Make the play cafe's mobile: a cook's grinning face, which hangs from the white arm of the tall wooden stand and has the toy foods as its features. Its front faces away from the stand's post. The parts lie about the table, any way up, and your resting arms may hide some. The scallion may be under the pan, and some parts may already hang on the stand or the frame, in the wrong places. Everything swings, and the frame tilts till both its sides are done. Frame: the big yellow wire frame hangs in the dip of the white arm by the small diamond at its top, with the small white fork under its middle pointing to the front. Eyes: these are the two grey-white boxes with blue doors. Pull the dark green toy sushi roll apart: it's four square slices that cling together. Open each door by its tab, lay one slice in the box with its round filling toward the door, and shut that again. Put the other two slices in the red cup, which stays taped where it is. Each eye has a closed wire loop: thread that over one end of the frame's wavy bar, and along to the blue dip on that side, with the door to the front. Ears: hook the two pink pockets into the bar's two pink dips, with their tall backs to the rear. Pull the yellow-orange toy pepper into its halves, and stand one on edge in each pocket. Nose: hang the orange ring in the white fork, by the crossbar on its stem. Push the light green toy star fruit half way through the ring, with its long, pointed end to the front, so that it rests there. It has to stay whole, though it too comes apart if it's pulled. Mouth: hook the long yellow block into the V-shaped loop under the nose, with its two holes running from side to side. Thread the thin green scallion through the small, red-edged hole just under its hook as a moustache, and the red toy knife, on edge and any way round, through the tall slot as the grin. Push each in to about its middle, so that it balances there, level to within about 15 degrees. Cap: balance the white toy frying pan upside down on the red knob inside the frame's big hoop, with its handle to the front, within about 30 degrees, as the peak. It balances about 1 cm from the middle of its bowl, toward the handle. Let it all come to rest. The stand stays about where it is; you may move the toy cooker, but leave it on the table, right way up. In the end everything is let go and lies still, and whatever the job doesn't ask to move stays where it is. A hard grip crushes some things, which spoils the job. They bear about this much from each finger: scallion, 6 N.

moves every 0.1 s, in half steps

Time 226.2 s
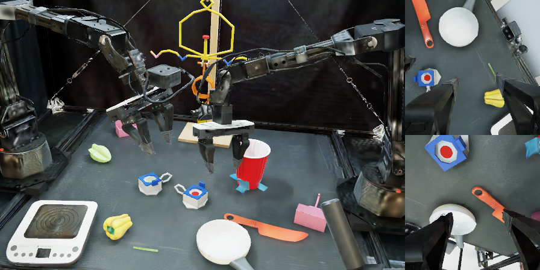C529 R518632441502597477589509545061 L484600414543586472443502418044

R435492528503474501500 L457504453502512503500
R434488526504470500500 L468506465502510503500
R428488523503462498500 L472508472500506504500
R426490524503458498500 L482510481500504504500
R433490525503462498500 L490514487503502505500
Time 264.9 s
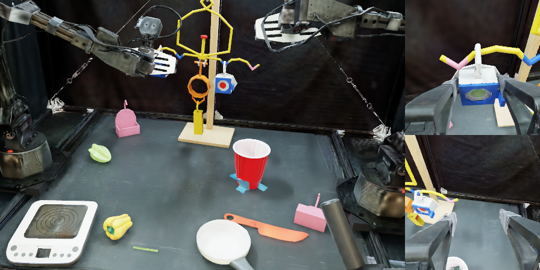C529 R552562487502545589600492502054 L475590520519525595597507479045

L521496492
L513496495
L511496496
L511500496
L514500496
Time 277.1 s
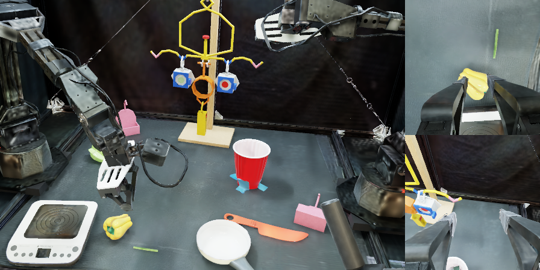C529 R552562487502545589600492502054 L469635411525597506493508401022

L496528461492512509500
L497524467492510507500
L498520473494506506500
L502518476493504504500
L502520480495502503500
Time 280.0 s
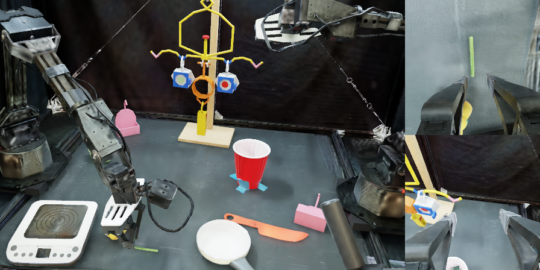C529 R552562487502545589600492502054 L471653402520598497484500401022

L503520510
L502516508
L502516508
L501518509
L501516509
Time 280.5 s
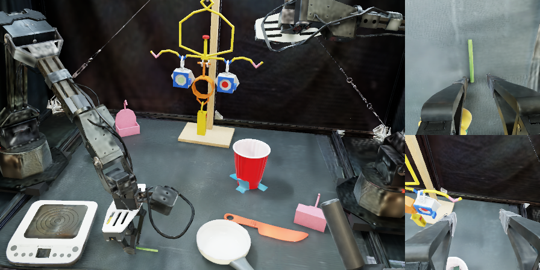C529 R552562487502545589600492502054 L472656401520598497483501401022

L501508509
L501504509
L501502509
L501502509
L499502510
L501502509
L498502508
L499502505
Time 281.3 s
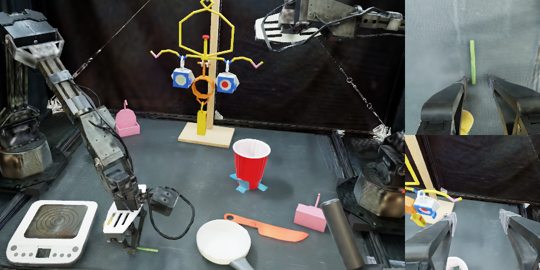C529 R552562487502545589600492502054 L472656402520598497483501401022

L499502505
L499500503
L499502503
L500502504
L499500503
L499500503500500500483
L499500503500500500483
L501498502499500498492
hold
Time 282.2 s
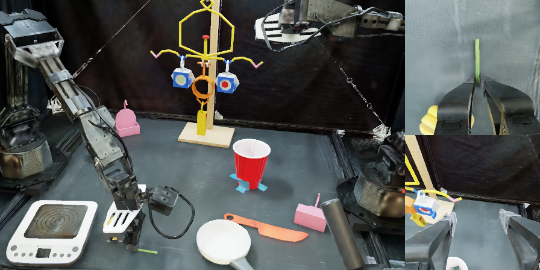C529 R552562487502545589600492502054 L472656402521598497483501401003

hold
hold
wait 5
L503476498
L506452494497500499500
L506436503
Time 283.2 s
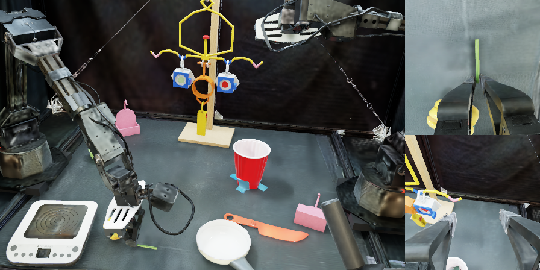C529 R552562487502545589600492502054 L471654404519598499485502401003

L508426502495502496500
L507440508
L506452506498502497500
L504470500
L503480494
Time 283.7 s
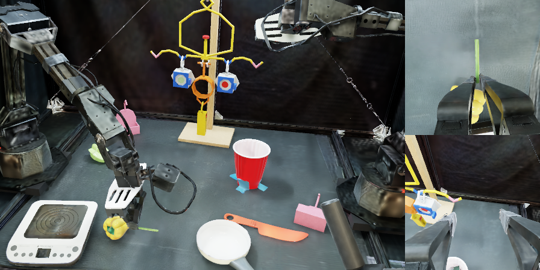C529 R552562487502545589600492502054 L472646408519598499485502401003

L505484488
L504486486
L504486486
L504486486
L504486486
L501492490
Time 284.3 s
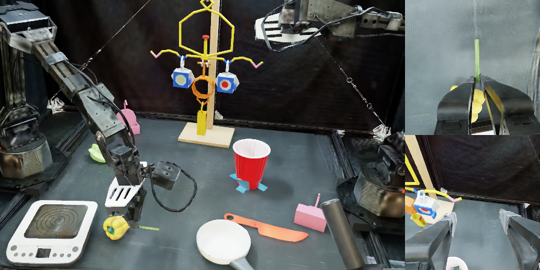C529 R552562487502545589600492502054 L472645407520598498485501401003

L500494493
L500498496
L500500496
hold
hold
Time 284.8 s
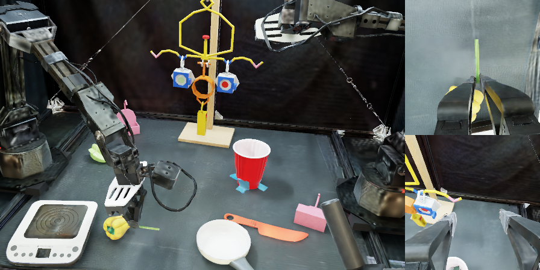C529 R552562487502545589600492502054 L472644406520598497484501401003

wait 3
L498492529511502498500
L496486560522502499500
L497482583530500496500
L499484593535498496500
L503488589532496495500
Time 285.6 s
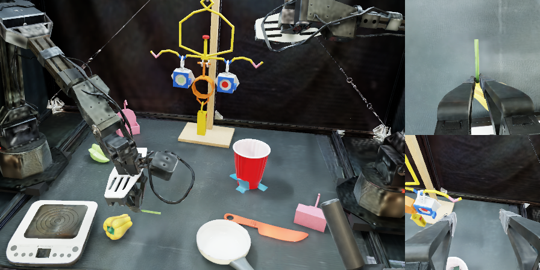C529 R552562487502545589600492502054 L473640417524596513482518403003

L505492592532496495500
L506492598535498496500
L504496586530498496500
L505496588533498497500
L508498593535498496500
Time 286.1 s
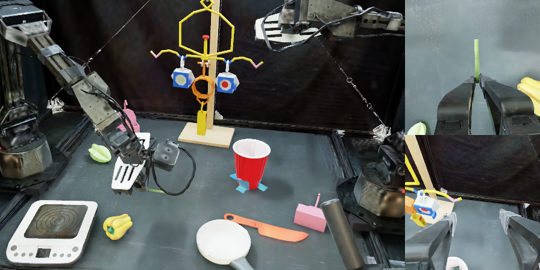C529 R552562487502545589600492502054 L475638433528590534481540410003

L505498585531498498500
L505500588533496497500
L503502593536498498500
L503504584532498500500
L503504589534498499500
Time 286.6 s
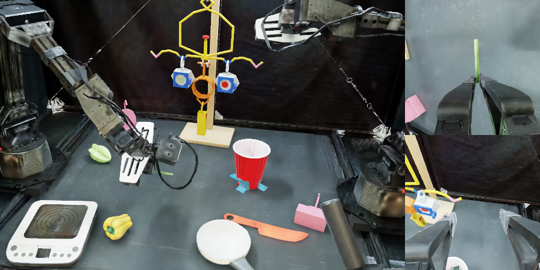C529 R552562487502545589600492502054 L477636449532579552482559421003

L504502595536496498500
L501504585532498500500
L500502588535498501500
L500500592537498500500
L499502586532496500500
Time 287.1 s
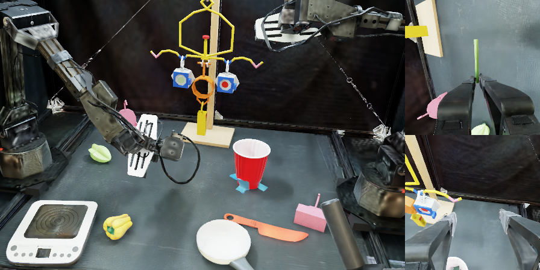C529 R552562487502545589600492502054 L480633465535564568483576437003

L498502589534496499500
L497500594537498500500
L496500585533498502500
L493498587532496500500
L493496592536496498500
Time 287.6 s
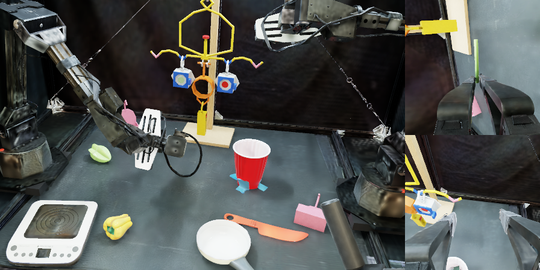C529 R552562487502545589600492502054 L481631480537547580486588455003

L491498588534496499500
L488498590534496499500
L489496592533496497500
L487496586530496496500
L485496590532496495500
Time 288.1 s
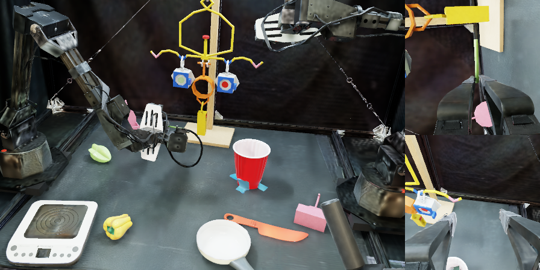C529 R552562487502545589600492502054 L482628497538526589490597476003

L485498590532498495500
L485500585530500496500
L488502574528500496500
L493504560523502496500
L494506550517502497500
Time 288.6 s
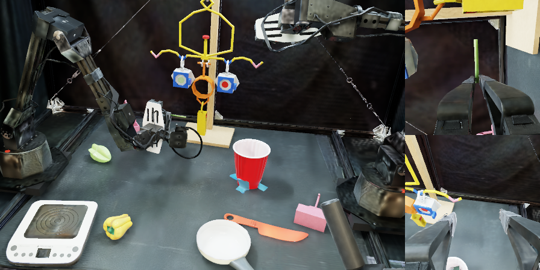C529 R552562487502545589600492502054 L482626512541507591496600494003

L495508542515502498500
L491508528509500499500
L493508520506498499500
L498506513
L503504512
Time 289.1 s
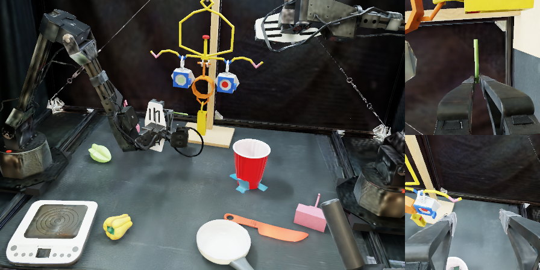C529 R552562487502545589600492502054 L484626515542502591498600499003

L505502513503498498500
L507504512503498498500
L506504515
L501504513
L495506512
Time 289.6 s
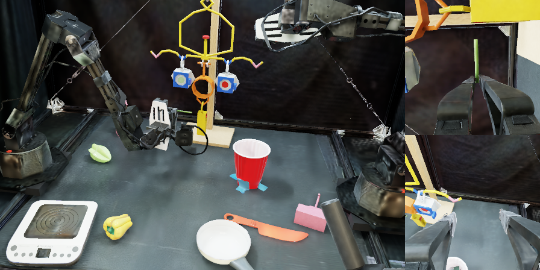C529 R552562487502545589600492502054 L487625516542500591500600500003

L492508509
L491508508
L491508508
L491508508
L492506507
L494504506
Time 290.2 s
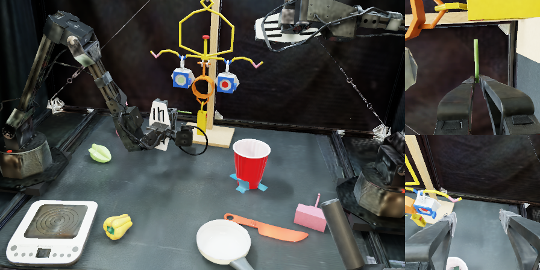C529 R552562487502545589600492502054 L486626517541500591499600501003

L495502503
hold
hold
hold
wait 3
L506502494502498499500
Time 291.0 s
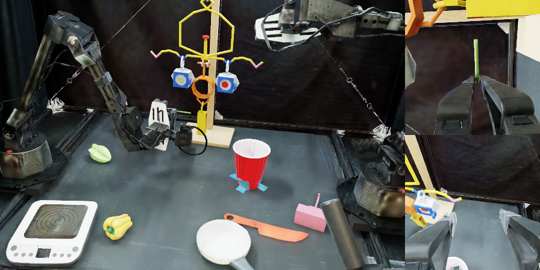C529 R552562487502545589600492502054 L486626517541500591499600501003

L510502490502496499500
L517502486
L520498483501496497500
L522498482502494499500
L519498484
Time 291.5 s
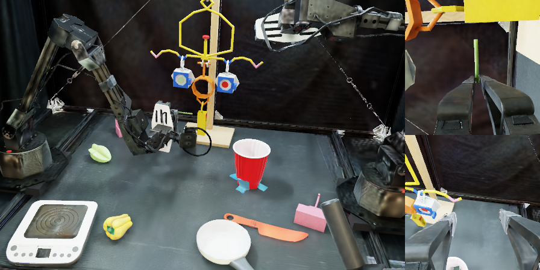C529 R552562487502545589600492502054 L487627516536498593500600502003

L519498489502494499500
L519498493502492499500
L517498493
L514496492
L511496491
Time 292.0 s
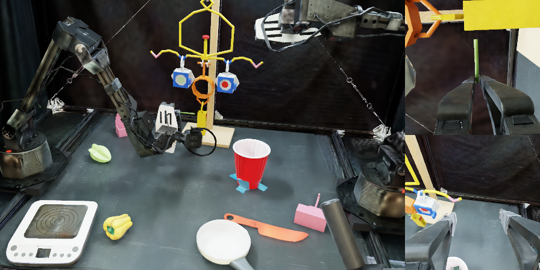C529 R552562487502545589600492502054 L489627517532497595500600503003

L510496490
L510496490
L510496490
L509498492
L504498495
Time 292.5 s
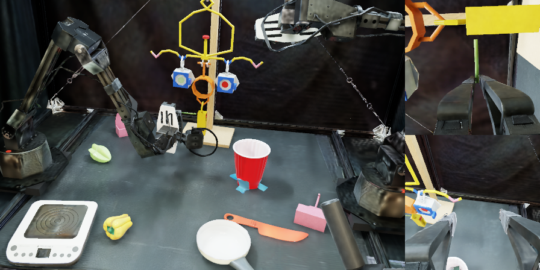C529 R552562487502545589600492502054 L490627515532497595500600503003

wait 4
L497500506
L496496509500504500500
L500498507498506501500
L500500507497506499500
L497498506
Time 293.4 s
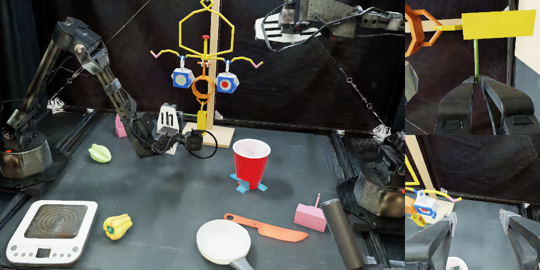C529 R552562487502545589600492502054 L491627515536498593498600503003

L495494507
L493492508
L493494508
L493494508
L495496507
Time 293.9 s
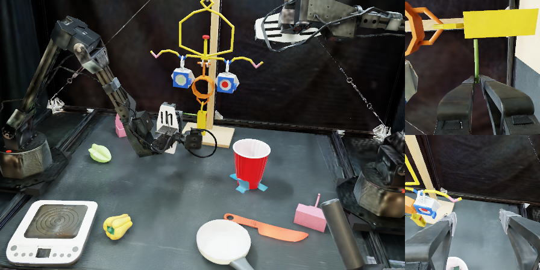C529 R552562487502545589600492502054 L490627516536498593499600502003

L498496504
hold
hold
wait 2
L501500502500504500500
L500500504500506500500
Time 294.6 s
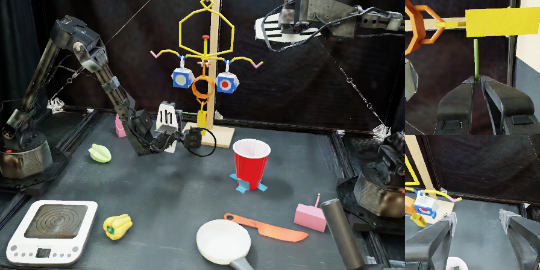C529 R552562487502545589600492502054 L490627516537498593500600502003

L500500507502506499500
L501500506502506499500
hold
hold
hold
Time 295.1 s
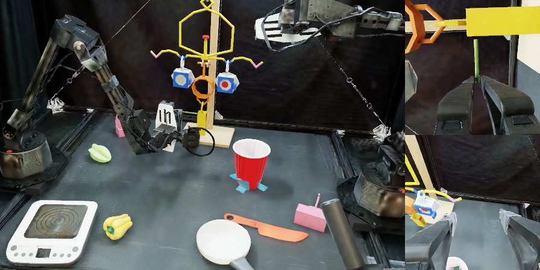C529 R552562487502545589600492502054 L490627517540497592500600503003

hold
L503502498
L511502496
L511502496
L511502496
L511502496
L509504495
L509504495
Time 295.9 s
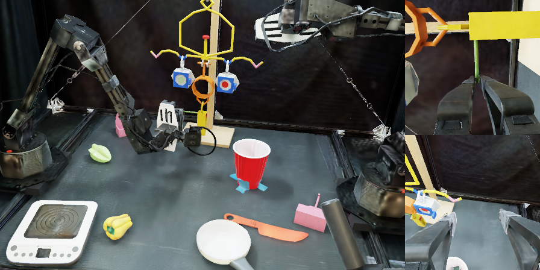C529 R552562487502545589600492502054 L491626517540497592501600502003

L507506496
L507506496
L506506494
L502506496
hold
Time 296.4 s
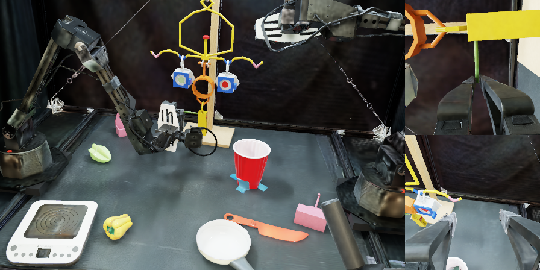C529 R552562487502545589600492502054 L492627517540497592501600503003

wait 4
L504498500
L511498498
L512500497
L514502496
L508500498
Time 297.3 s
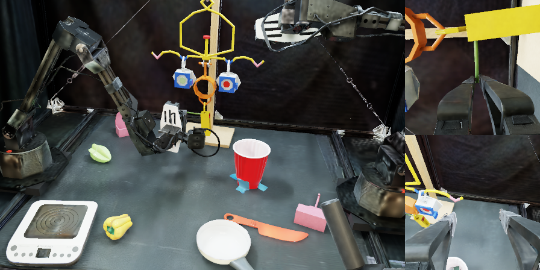C529 R552562487502545589600492502054 L494627516540497592500600503003

hold
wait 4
L492498502
L489496504
L482496506
L482494506
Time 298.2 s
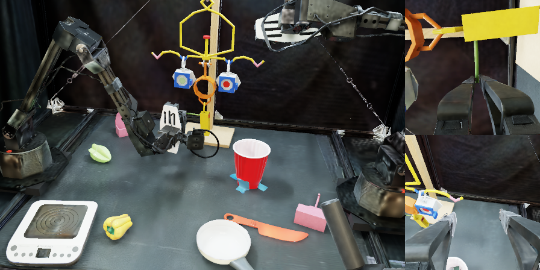C529 R552562487502545589600492502054 L493627516540498592499600503003

L481494504
L480496505
L482494506
L487494505
L491490505
